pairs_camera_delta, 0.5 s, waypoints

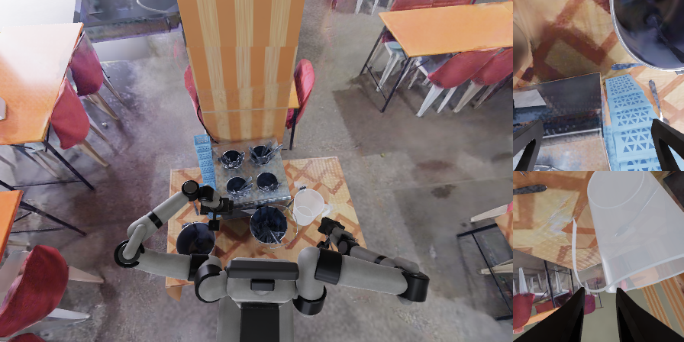R 319 230 1250, -4 -22 98, -92 -38 -12, 26. L -168 183 1194, -2 49 87, -100 -3 -1, 89. Camera 1398, 2 -50 -87

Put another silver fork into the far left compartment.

R: position x=+76 y=+179 z=+53 rotation rx=-7.6 ry=+1.2 rz=-28.8 grip=+1
